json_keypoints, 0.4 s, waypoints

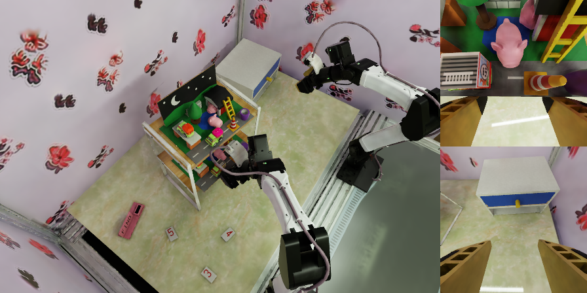R 333 -396 201, 74 1 -67, 1 -100 0, 69. L 337 63 154, 58 -9 -81, -15 -99 0, 86. Camera 119 448 1024, 31 -42 -86, -81 -59 0
{"right": {"points": [243.9, -396.2, 281.0, 332.8, -351.1, 200.6, 333.2, -440.0, 200.5]}, "left": {"points": [267.4, 73.7, 250.7, 329.3, 10.9, 153.6, 345.2, 115.7, 153.8]}}

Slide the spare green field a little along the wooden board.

{"right": {"points": [244.0, -396.2, 281.0, 332.7, -350.7, 200.5, 333.1, -440.5, 200.4]}, "left": {"points": [276.9, 70.7, 254.0, 340.6, 6.3, 159.1, 358.4, 110.8, 159.3]}}
